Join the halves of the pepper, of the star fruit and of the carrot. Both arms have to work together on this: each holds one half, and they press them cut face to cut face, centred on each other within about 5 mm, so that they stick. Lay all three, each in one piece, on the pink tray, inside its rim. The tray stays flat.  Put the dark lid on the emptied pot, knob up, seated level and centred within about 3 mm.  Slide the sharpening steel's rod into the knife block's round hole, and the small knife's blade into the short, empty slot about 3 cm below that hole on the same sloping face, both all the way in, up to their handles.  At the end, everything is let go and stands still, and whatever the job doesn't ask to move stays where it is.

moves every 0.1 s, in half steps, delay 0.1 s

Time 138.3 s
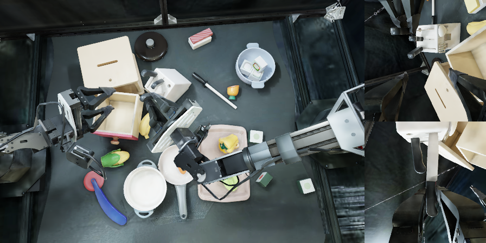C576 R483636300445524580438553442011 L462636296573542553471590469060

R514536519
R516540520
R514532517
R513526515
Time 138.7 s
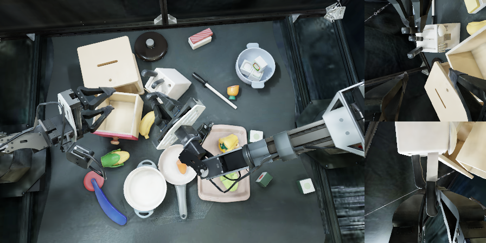C576 R485642303445524580438552442011 L462636296573542553471590469060

R511524513
R511522513
R509518513
R507514511
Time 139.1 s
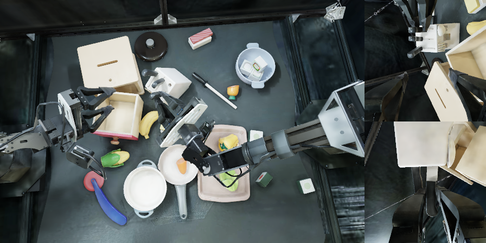C576 R487645305445524580438553442011 L462636296573542553471590469060

R507514511
R509518509
R507512509
R507514509
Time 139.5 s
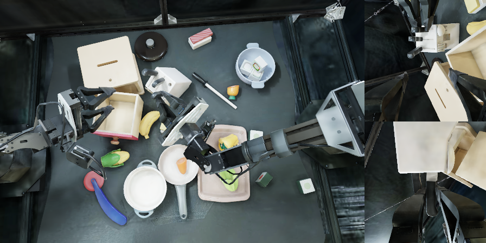C576 R487647306444523580438553442011 L462636296573542553471590469060

R507510507
R507510509
R505508507
R505508507
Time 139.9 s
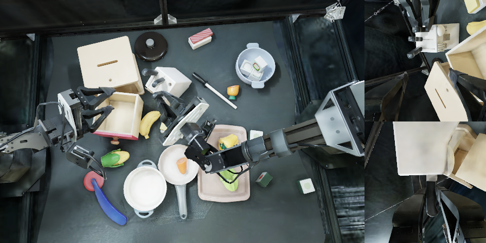C576 R488647306444523580438553442011 L462636296573542553471590469060

R505508507
R505508507
R505506507
R504504502
hold
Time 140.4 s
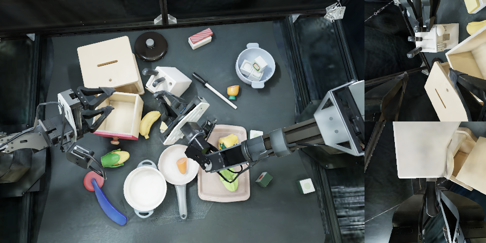C576 R488648306445524580438553442011 L462636296573542553471590469060

hold
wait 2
R500498500498500502516
R500498500498500502516
R500498500500500500510
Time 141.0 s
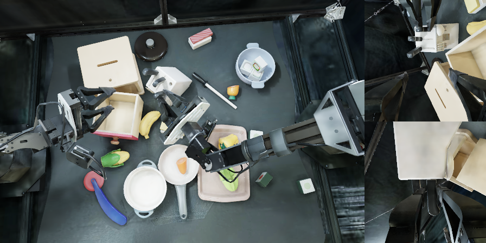C576 R489649307445524580438553442025 L462636296573542553471590469060

R498496498
R496496496
R496496496
R496496496
R496496496
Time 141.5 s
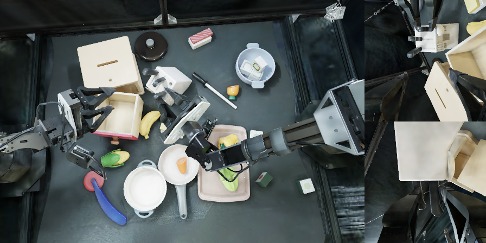C576 R489649307446524580438553442026 L462636296573542553471590469060

R498496498
R503494488
R508492483
R520482458
R532472439
R533456447493506505506
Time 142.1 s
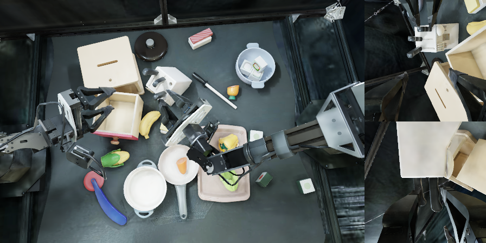C576 R491647303446524581438553443026 L462636296573542553471590469060

R535450469489516507506
R530440505483528512500
R522434526478536516500
R517432534476538518500
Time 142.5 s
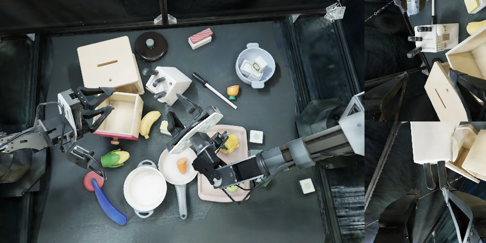C576 R497639300456528585428546448032 L462636296573542553471590469060

R520436540476540518500
R520442542478542518500
R520448538478540518500
R521458536478540520500
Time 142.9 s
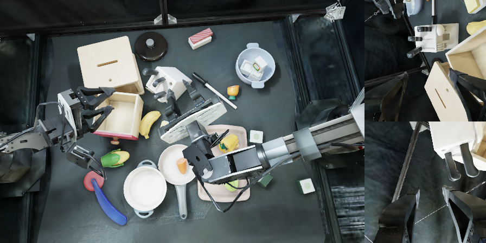C576 R500630307474536590414534462032 L462636296573542553471590469060

R521462534478540520500
R521470534480542520500
R521476532480542520500
R521484530482542520500
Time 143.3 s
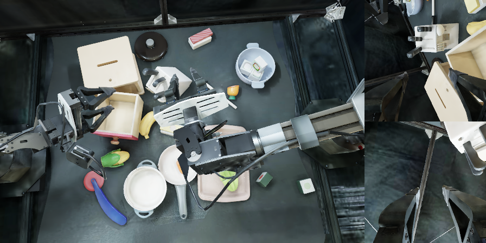C576 R504625312492545589404522481032 L462636296573542553471590469060

R519490528482542520500
R518494526482542518500
R518494526482544518500
R518496524482544518500
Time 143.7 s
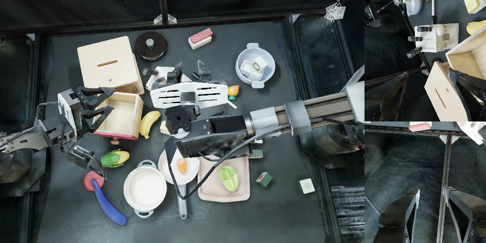C576 R508624316509554584401511504032 L462636296573542553471590469060

R518498522484544519500
R516502522484542519500
R516504520484542519500
R514506517486544519500
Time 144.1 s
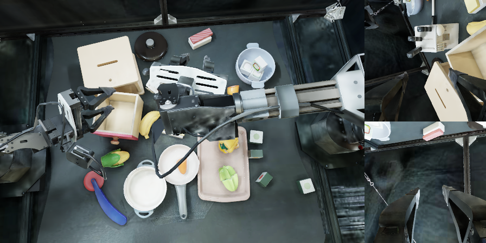C576 R512624320524563574404503528032 L462636296573542553471590469060

R514508517486544519500
R513512515486544517500
R512512517484544517500
R511514515484544517500
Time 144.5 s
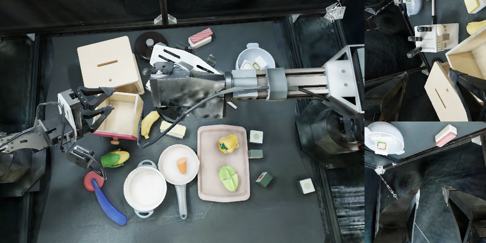C576 R515626322534570563413499549032 L462636296573542553471590469060

R511512515486544519500
R509512511486544517500
R509512511486546517500
R505512511486546517500
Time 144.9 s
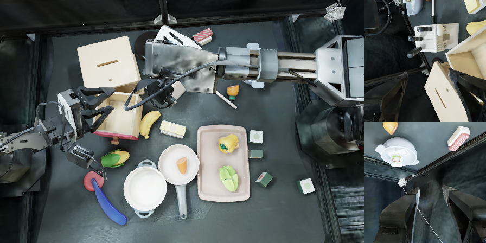C576 R518628324543578544431497573032 L462636296573542553471590469060

R505510513486546517500
R505512513486544517500
R503514510487544515500
R501514510486544517500
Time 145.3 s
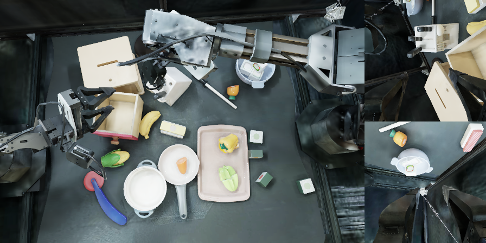C576 R519630325546584528450498587032 L462636296573542553471590469060

R499516510487544515500
R497518512487546515500
R497520512485546515500
R495522512484546517500
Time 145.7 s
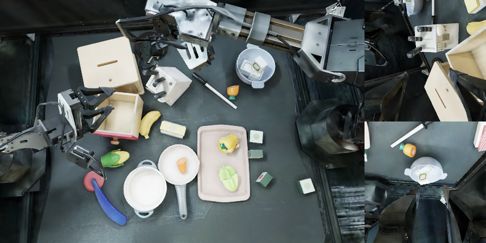C576 R520634327545589507478504598032 L462636296573542553471590469060

R495522514484544517500
R493526513485544515500
R493528513485544515500
R491534513485544515500
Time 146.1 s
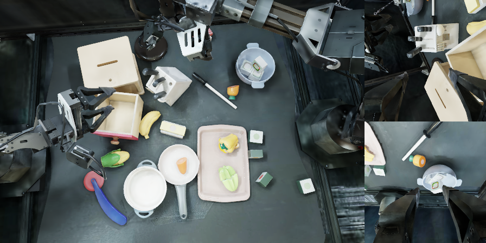C576 R519638328539592490501510599032 L462636296573542553471590469060

R493538513483544512500
R493548513481544512500
R492556515481546512500
R490568515481546512500
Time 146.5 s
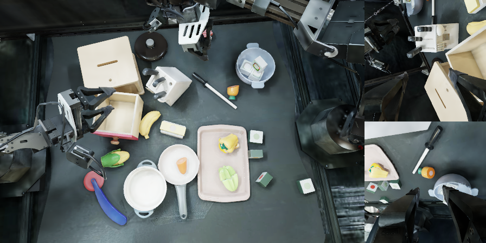C576 R518646331526592471528522594032 L462636296573542553471590469060

R490572517481544512500
R493552511487530509500
R493546509489526507500
R493542505489524507500
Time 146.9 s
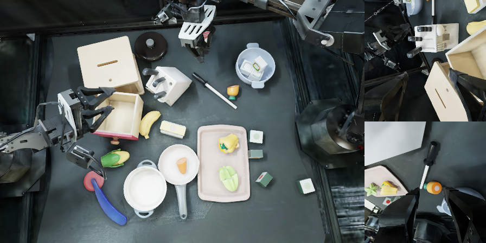C576 R517655334516591461543530585032 L462636296573542553471590469060

R491542505489524507500
R495536510489522505500
R495526508492518503500
R496522502494512503500
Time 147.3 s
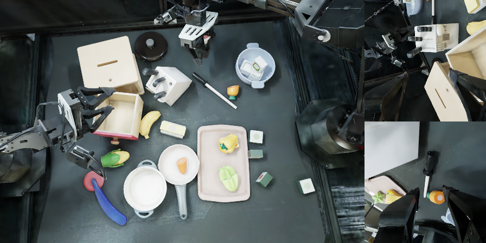C576 R517662335508589454552535578032 L462636296573542553471590469060

R494518495496508504500
R497518494496508502500
R496518496498508502500
R496518496498508502500
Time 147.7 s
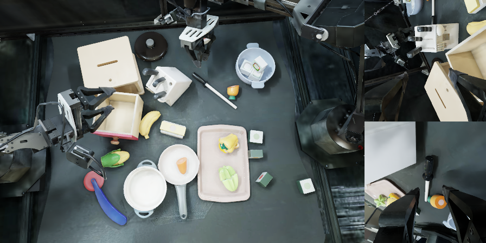C576 R517665334507588453553537576032 L462636296573542553471590469060

R496518496498506502500
R496510496498506502500
R496504498498506502500
R498502498
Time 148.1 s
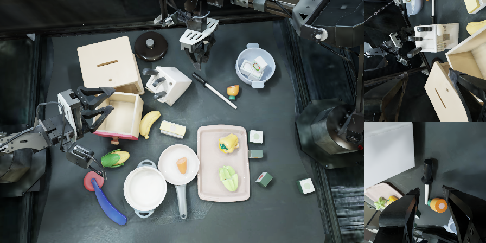C576 R517667334506588453554537575032 L462636296573542553471590469060

hold
hold
R496498500
hold
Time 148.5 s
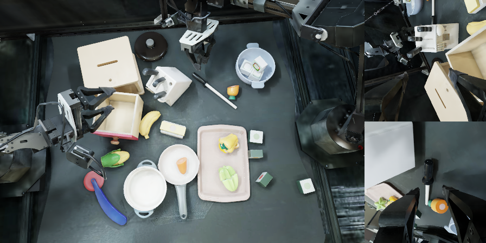C576 R516667334505588452555537575032 L462636296573542553471590469060

hold
hold
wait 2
R501508492500500498500
R502522484502500496500
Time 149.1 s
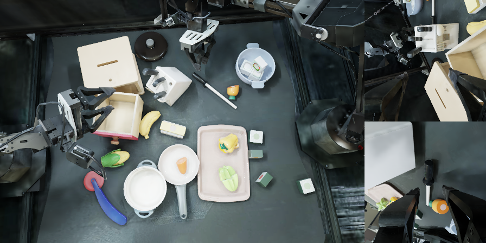C576 R516667333504587452556538574032 L462636296573542553471590469060

R502534476
R501536472
R499532470502498498500
R496524476
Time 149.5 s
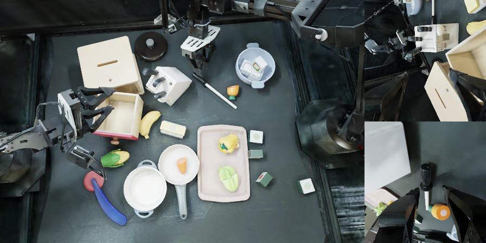C576 R518673331505588452558536573032 L462636296573542553471590469060

R496518480
R498518482
R498518482
R498518482
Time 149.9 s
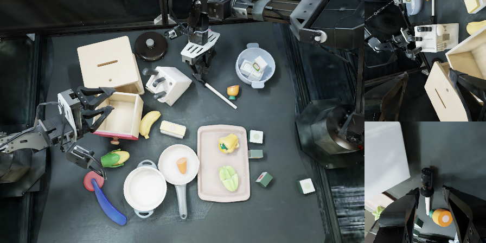C576 R518676329505588453558536573032 L462636296573542553471590469060

R496516482
R498516482
R498518482
R498514484
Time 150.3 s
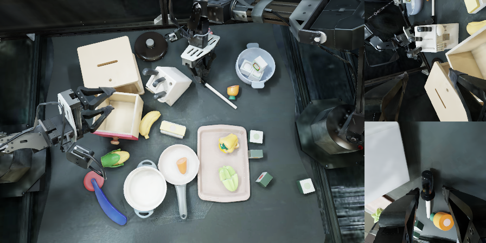C576 R518678328504588453559535573032 L462636296573542553471590469060

R497512486
R497510488
R497508488
R497508488
R497508488
R497506490
R499506490
R499506492
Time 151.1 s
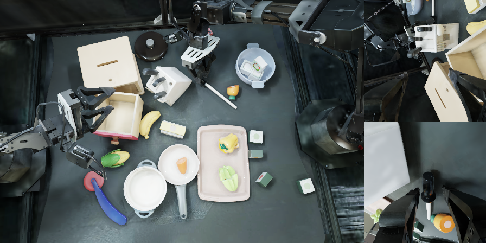C576 R518678328505588453558536573032 L462636296573542553471590469060

R499506492
R499506492
R499506492
R499506492
R499506492
R499506492
R499506492
R499506492
R499506492500496498468
R499506492500496498468
R498502496500498500482
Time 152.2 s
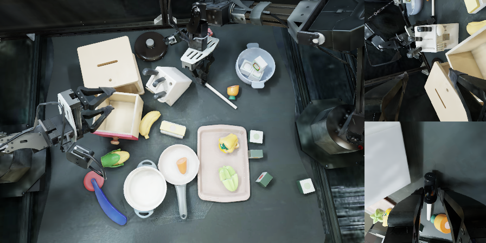C576 R518679326506588453557535574014 L462636296573542553471590469060

R500500504500500500487
R500500504500502500487
R502500504500502500487
R499494506
R502488504
R500460504
R500434504
